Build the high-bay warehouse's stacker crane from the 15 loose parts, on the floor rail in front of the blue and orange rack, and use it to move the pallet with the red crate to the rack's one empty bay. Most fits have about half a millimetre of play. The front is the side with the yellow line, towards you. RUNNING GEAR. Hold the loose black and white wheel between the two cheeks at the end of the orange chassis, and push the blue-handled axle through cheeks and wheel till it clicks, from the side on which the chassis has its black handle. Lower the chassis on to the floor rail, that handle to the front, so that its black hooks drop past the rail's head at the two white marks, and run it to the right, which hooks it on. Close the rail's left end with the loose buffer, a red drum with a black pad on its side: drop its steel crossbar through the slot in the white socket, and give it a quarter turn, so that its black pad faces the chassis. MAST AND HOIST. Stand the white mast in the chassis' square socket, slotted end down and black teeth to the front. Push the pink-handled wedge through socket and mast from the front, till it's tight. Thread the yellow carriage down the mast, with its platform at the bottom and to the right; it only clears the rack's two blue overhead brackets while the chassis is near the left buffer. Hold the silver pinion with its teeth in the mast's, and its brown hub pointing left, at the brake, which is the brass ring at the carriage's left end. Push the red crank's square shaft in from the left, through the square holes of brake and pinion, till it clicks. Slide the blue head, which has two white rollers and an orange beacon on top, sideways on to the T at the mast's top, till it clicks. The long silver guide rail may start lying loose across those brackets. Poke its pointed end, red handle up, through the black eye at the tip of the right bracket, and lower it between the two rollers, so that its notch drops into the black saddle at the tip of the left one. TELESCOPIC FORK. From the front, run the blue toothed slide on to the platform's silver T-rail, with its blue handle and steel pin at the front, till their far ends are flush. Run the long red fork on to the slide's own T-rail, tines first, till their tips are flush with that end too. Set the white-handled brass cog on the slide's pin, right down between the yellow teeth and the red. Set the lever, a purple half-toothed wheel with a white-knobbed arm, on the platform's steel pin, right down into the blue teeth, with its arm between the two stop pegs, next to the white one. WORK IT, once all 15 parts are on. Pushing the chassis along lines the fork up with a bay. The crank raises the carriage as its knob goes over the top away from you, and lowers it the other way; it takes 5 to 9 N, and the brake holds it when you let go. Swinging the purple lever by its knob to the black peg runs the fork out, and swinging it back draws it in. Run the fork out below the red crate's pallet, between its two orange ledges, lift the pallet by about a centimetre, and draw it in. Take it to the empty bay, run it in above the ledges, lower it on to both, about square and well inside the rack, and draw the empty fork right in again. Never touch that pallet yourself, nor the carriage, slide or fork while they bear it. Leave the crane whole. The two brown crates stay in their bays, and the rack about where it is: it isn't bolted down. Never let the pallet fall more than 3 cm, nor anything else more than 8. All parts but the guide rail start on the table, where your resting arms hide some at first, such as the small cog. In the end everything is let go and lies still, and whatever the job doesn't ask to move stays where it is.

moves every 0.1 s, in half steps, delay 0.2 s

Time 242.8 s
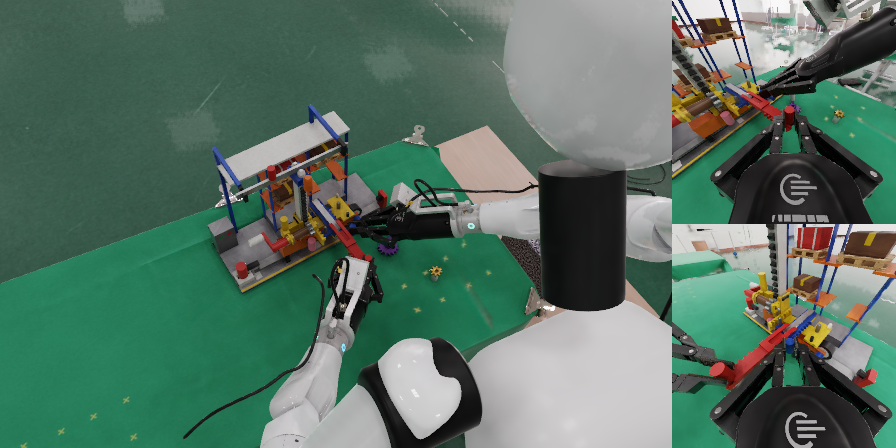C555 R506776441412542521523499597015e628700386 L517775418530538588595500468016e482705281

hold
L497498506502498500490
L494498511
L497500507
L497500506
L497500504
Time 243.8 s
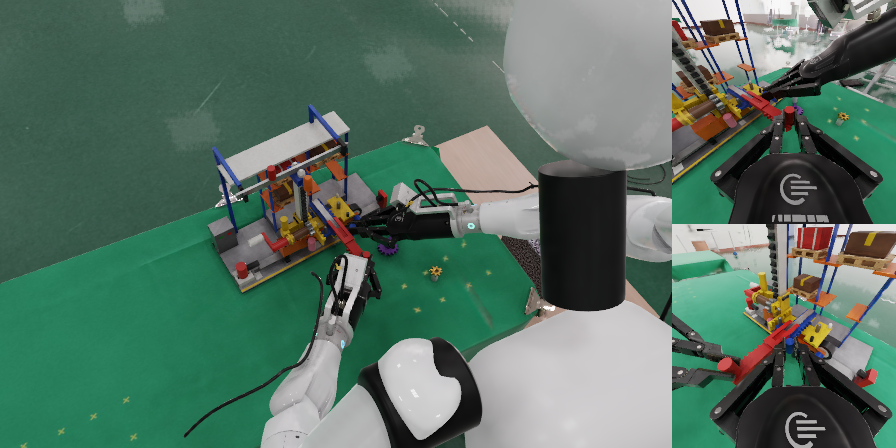C555 R506776441412542521523499597015e628700386 L516775420529537588595500469016e482706283

L492500511
L494500511
L494498511
L494498509
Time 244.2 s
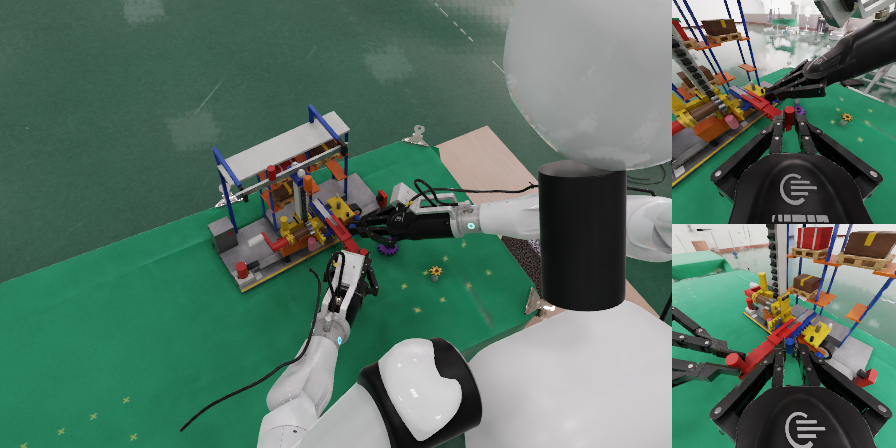C555 R506776441412542521523499597015e628700386 L514775422529537588595500469016e481706285

L494498511
L492498513
L494498511
L494498511
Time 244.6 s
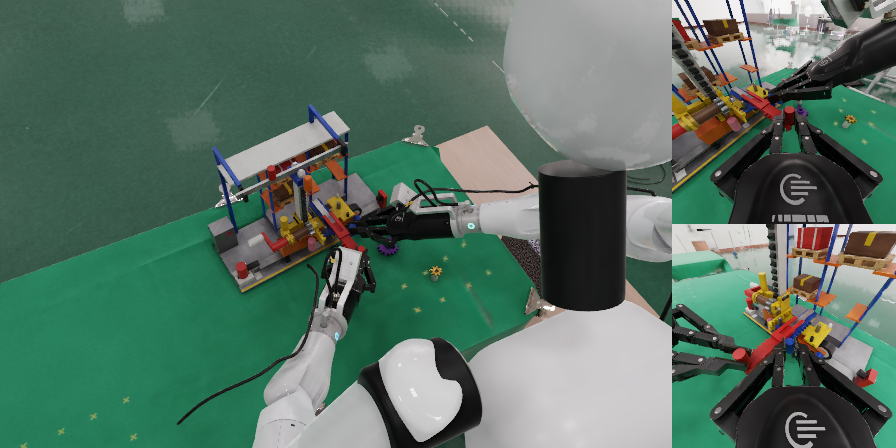C555 R506776441412542521523499597015e628700386 L513775424529537588595500469016e481706287

L494498511
L494498511
L494498511
L492498513
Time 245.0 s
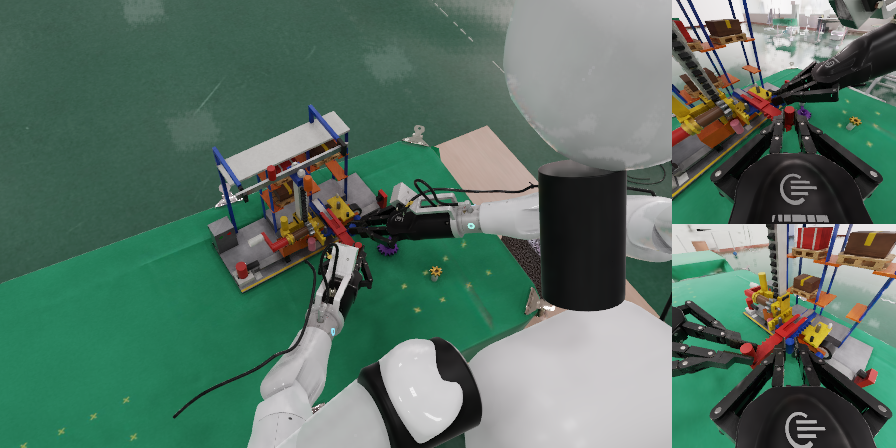C555 R506776441412542521523499597015e628700386 L511775426529537588595501469016e480705289

L494498511
L494498511
L493498513
L494498511
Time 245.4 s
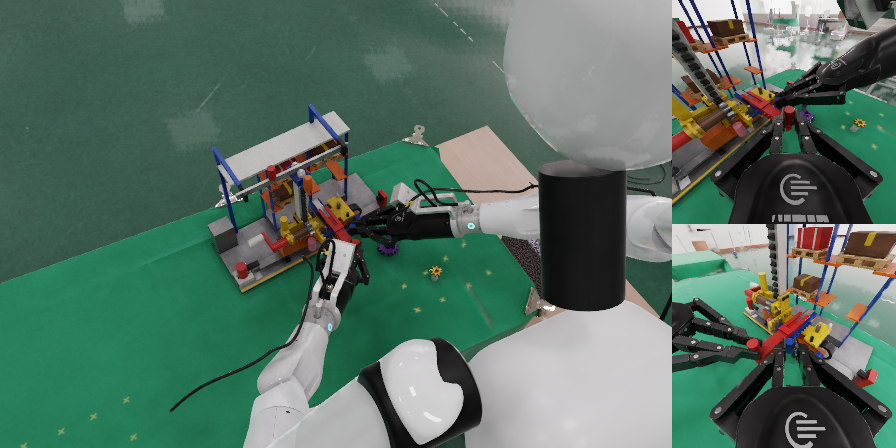C555 R506776441412542521523499597015e628700386 L510775428529537588595501469016e479705291

L494498511
L494498511
L494498511
L494500511
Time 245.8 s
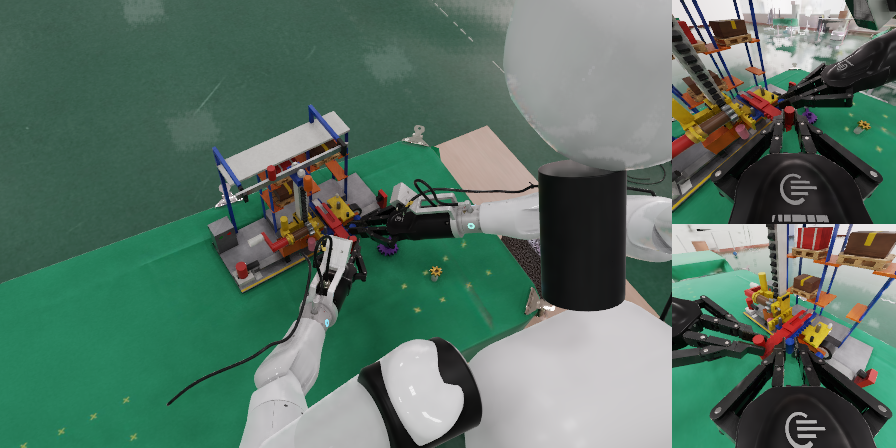C555 R506776441412542521523499597015e628700386 L508775430529537588595501469016e479705294

L492498513
L494498511
L494498511
L493498513
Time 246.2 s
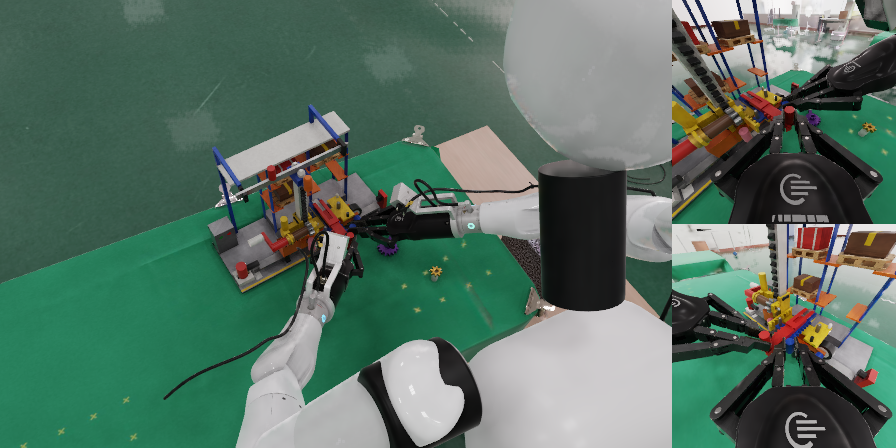C555 R506776441412542521523499597015e628700386 L507775432529537588595501469016e478705296

L494498511
L494498509
L494500509
L497500506
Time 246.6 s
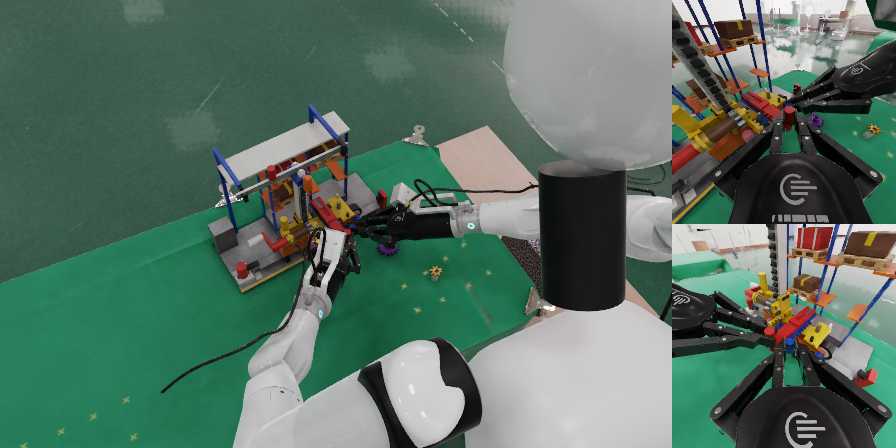C555 R506776441412542521523499597015e628700386 L506775434529537588595501469016e478705298

hold
hold
hold
R500500500500500500514 L500498500500500500514
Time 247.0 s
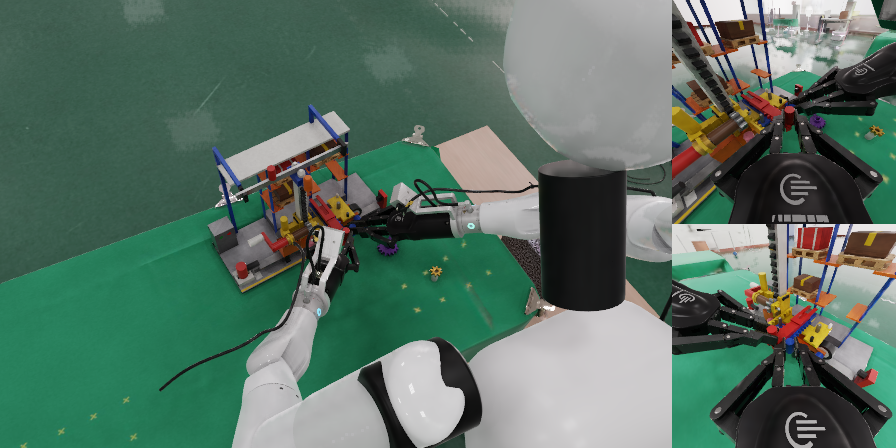C555 R506776441412542521523499597015e628700386 L505775435529537588595500469016e478705300

R500500500500500500506 L500498500500500500508
L500500500500500500506
L496502497
hold
hold
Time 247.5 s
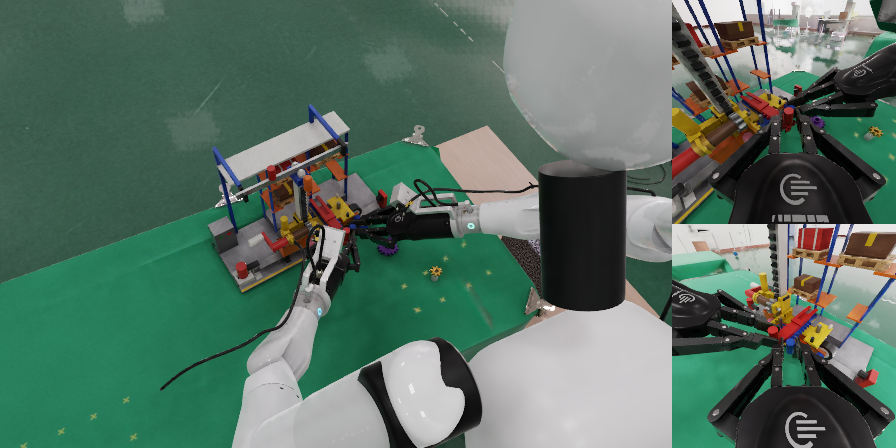C555 R506776441412542521523499597021e628700386 L505775435529537588595500469023e478705300

hold
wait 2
R523488496 L494492478
R547478490 L487482459
R563472487491502502515 L512498456495506503524
